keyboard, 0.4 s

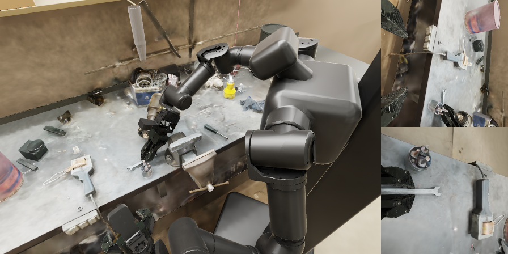R -227 803 604, -53 77 -36, -57 0 82, 12. L -227 688 272, -54 59 60, 74 -1 67, 95. Camera 826, 0 70 72, 100 1 0

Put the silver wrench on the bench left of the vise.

R> f6 x12
